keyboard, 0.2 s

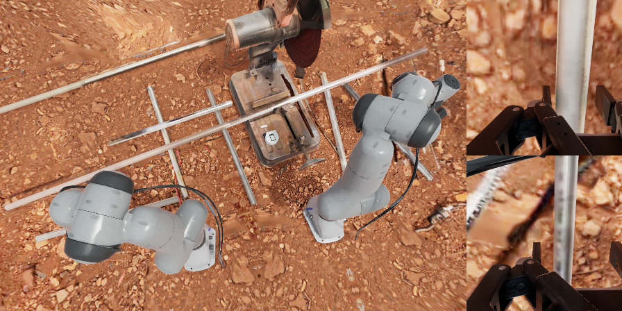R 795 1157 535, 0 100 0, -83 0 -55, 68. L -590 1249 79, 0 100 0, -27 0 96, 46. Camera 1264, 0 96 30, 100 0 0

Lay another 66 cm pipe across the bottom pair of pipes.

L> x40
